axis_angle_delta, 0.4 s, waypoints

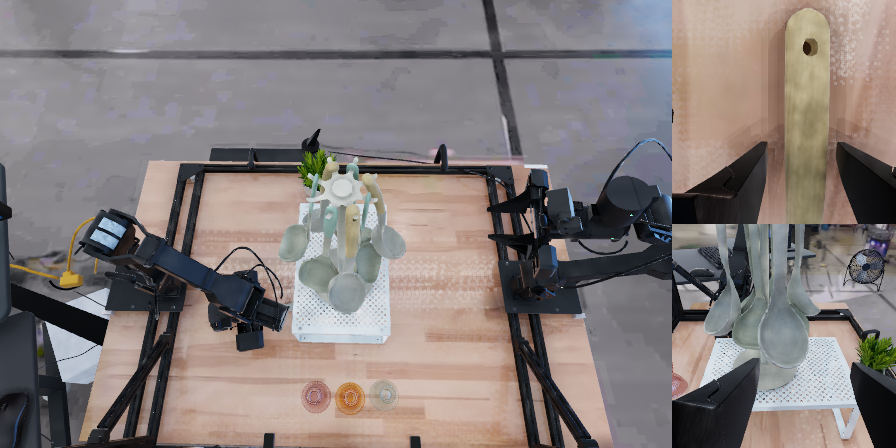R 20 -263 382, 10 96 -25, 99 -11 1, 49. L -68 233 19, 7 6 -100, 98 17 8, 36. Camera -283 4 1034, 42 2 -91, 1 -100 -1

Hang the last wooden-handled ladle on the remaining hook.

right position: 0.0 0.0 0.0; rotation: -0.24 0.71 0.66 0.1; gripper: 5.0
left position: 0.1 0.0 -0.2; rotation: -0.60 -0.45 0.66 0.2; gripper: 0.3
